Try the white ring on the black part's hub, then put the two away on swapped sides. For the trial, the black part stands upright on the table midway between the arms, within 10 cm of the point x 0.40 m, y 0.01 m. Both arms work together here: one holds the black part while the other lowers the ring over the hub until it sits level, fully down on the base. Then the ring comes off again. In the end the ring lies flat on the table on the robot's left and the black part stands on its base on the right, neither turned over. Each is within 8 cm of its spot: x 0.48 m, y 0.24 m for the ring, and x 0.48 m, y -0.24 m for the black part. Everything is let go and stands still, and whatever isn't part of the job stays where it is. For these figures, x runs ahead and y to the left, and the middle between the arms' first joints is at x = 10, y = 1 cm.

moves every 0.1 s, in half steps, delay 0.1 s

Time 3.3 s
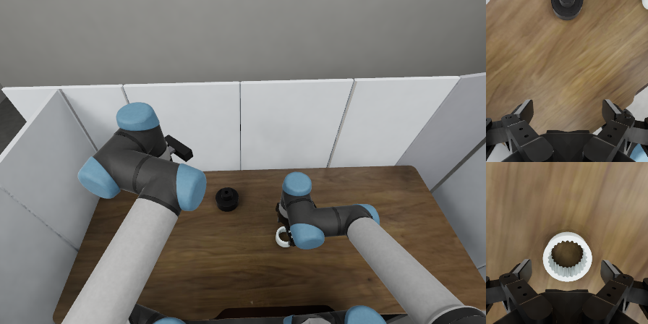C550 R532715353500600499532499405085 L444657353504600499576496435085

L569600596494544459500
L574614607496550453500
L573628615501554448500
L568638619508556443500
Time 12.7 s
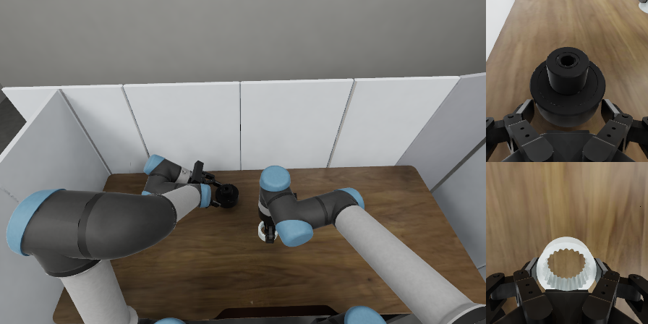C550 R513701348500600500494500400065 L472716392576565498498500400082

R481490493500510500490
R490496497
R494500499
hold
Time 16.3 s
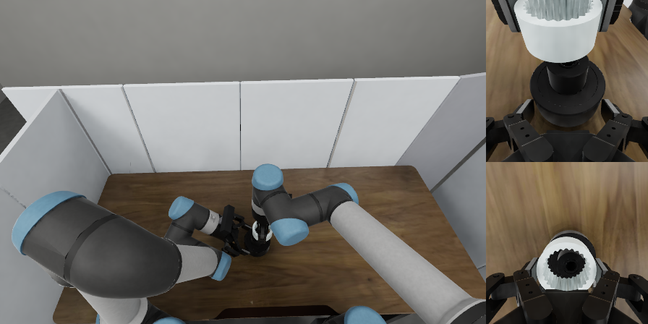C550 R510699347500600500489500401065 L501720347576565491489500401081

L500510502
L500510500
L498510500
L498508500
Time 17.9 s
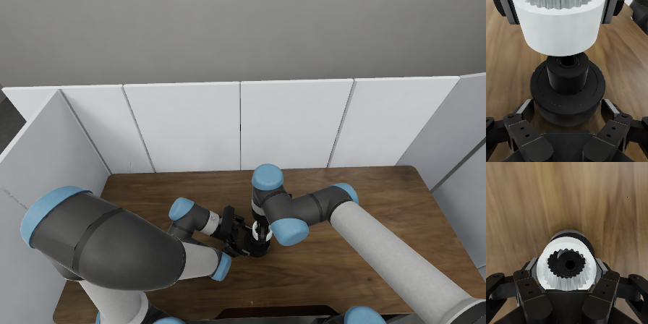C550 R510699347500600500489500401065 L501722347576564491489500401081

L500504500
L498504500
L498504500
L498504500
L498504500
R492508497 L498504500
R477524495 L498504500
R469532494 L498504500
R473530494 L498504500
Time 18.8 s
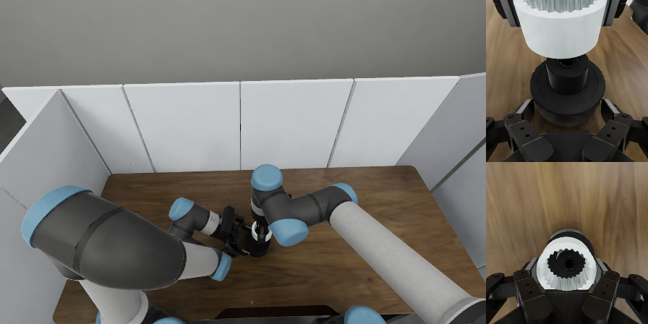C550 R510700347500600500489500401065 L501722347576564491489500401081

R480524495 L498504500
R488514496 L498504498
R494510499 L498504498
R498506500 L498504500
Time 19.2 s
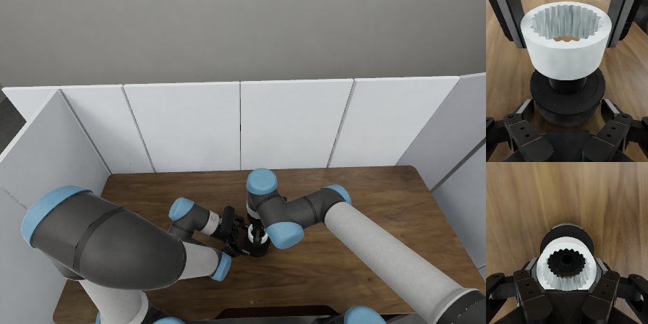C550 R507703347500600501489501401065 L501722347576564491489500401081

R500504500 L500504500
L500504500
L500504500
L498504500
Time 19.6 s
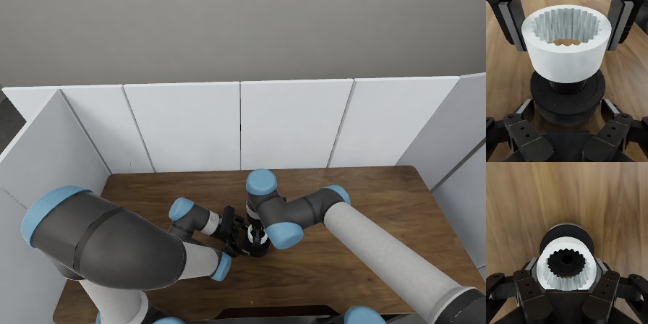C550 R507704346500600500489500401065 L501722347576564491489500401081

L498504500
L498504500
L500504500
R500500500 L500504500
L500504500
R500502498 L500504500
R500504500 L498504500
R500506500 L498504500
R498506500 L500504500
R498508500 L500504500
R500508500 L500504500
R500508500
R500508500
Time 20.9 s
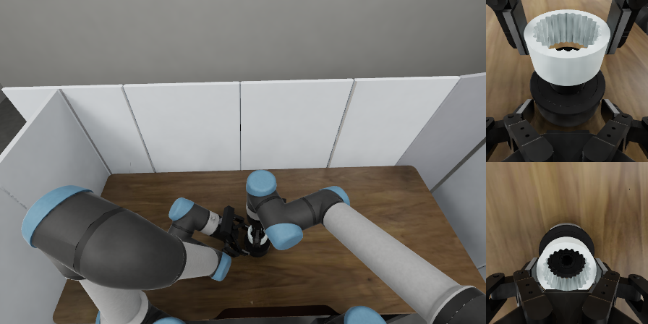C550 R507704346500600500489500401065 L501722347576564491489500401081

R500508500
R500510500
R500510500
R500510500 L498504500
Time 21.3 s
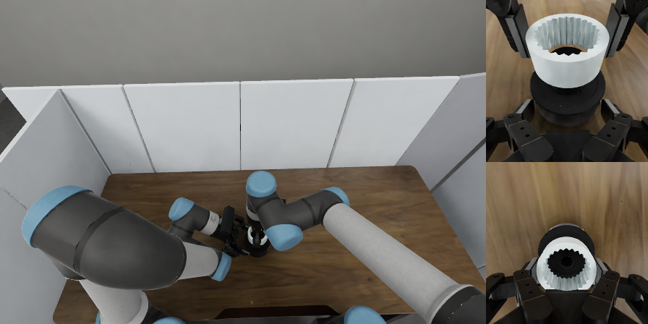C550 R507705346500600500489500401065 L501722347576564491489500401081

R500510500
R500508500 L500504500
R500508500 L500504500
R500508500
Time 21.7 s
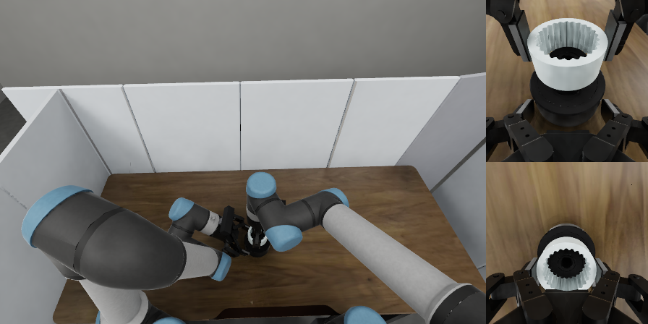C550 R507706346500600500489500401065 L501722347576564491489500401081

R500508500
R500510500
R500510500
R500510500
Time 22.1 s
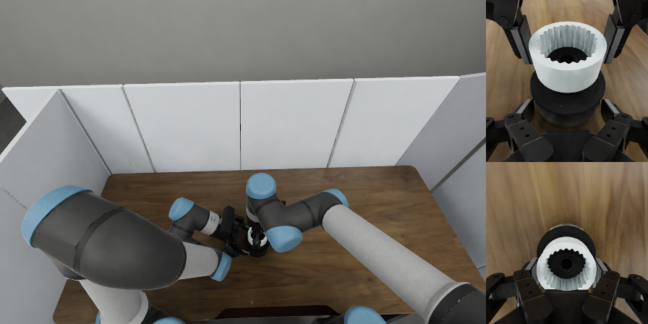C550 R507707346500600500489500401065 L501722347576564491489500401081

R500508500
R500508500
R500508500
R498508500
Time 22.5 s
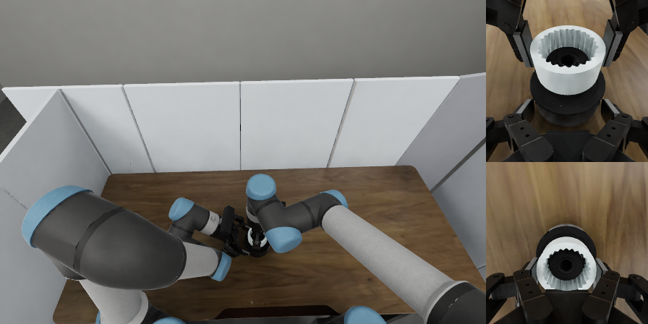C550 R507708346500600500489500401065 L501722347576564491489500401081

R498510500
R500510500
R500510500
R500510500
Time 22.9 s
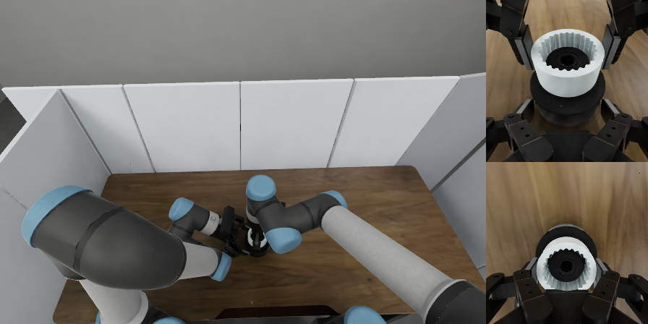C550 R507709346500600500489500401065 L501722347576564491489500401081

R500508500
R500508500
R500508500
R500508500
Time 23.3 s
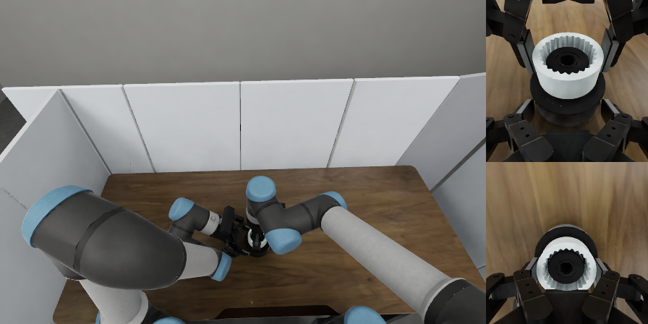C550 R507710346500600500489500401065 L501722347576564491489500401081

R500510500
R500510500
R500510500
R500508500
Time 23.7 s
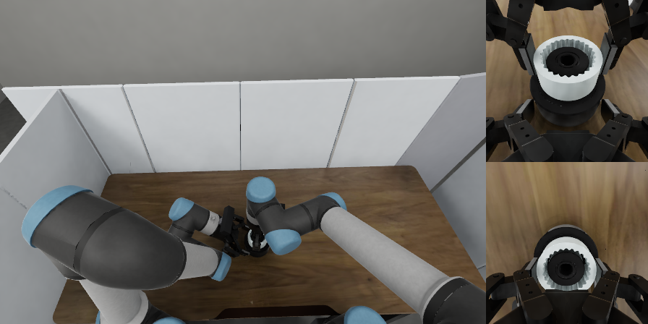C550 R507711346500600500489500401065 L501722347576564491489500401081

R500506500
R500506500
R500506500
R500506500
